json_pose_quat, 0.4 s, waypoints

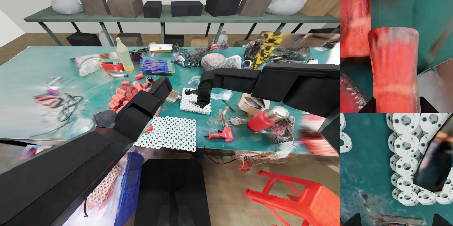R 573 -180 119, -4 -17 -98, 97 -23 0, 57. L 693 109 56, 33 20 -92, 68 -72 9, 34. Base. Camera 220 23 598, 50 0 -86, 0 -100 0
{"right": {"position": [0.573, -0.180, 0.119], "rotation": [0.054, 0.780, 0.619, -0.070], "gripper": 0.057}, "left": {"position": [0.693, 0.109, 0.056], "rotation": [0.028, -0.908, -0.371, -0.194], "gripper": 0.034}, "base": [0.000, 0.000, 0.000]}

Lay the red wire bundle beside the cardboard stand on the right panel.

{"right": {"gripper": 0.058}, "left": {"position": [0.689, 0.103, 0.088], "rotation": [0.023, -0.906, -0.369, -0.205], "gripper": 0.022}}
